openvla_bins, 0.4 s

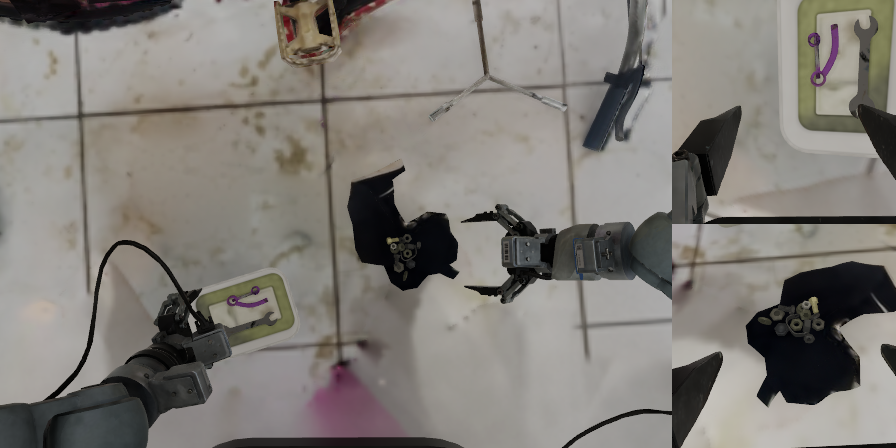R 201 48 884, -71 5 70, -4 -100 3, 100. L -197 136 856, 16 -27 95, 28 93 22, 75. Camera 1001, 1 -3 -100

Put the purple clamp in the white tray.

128 128 128 128 128 128 254 103 127 109 129 129 127 254
